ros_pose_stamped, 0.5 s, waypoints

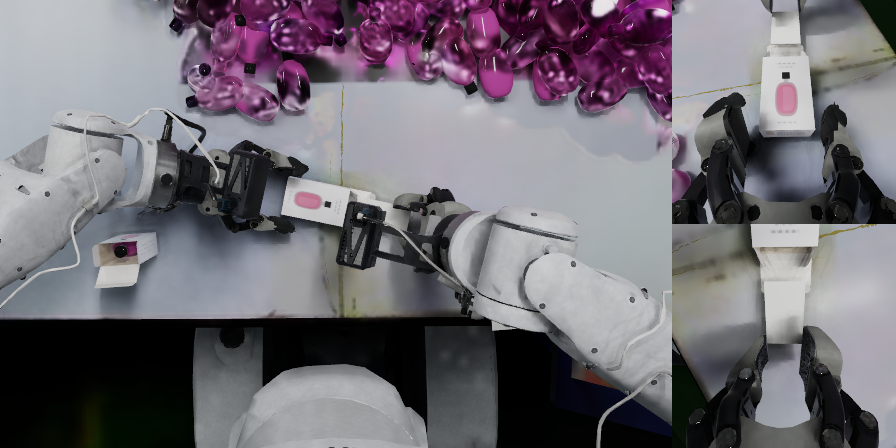R 234 -83 34, 7 36 -93, 98 -20 -1, 30. L 266 59 28, -19 -89 -41, -98 21 0, 64. Camera 328 -5 863, -12 1 -99, -1 -100 -1
right_pose: {position: {x: 0.2342, y: -0.0826, z: 0.0337}, orientation: {x: -0.761, y: -0.621, z: -0.143, w: 0.121}}
right_gripper: {position: 0.0304}
left_pose: {position: {x: 0.2664, y: 0.0593, z: 0.0283}, orientation: {x: 0.528, y: -0.651, z: 0.344, w: 0.423}}
left_gripper: {position: 0.0637}

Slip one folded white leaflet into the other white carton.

right_pose: {position: {x: 0.2351, y: -0.0795, z: 0.0331}, orientation: {x: -0.760, y: -0.622, z: -0.143, w: 0.121}}
right_gripper: {position: 0.0276}
left_pose: {position: {x: 0.2643, y: 0.0545, z: 0.0259}, orientation: {x: 0.528, y: -0.650, z: 0.344, w: 0.424}}
left_gripper: {position: 0.0550}
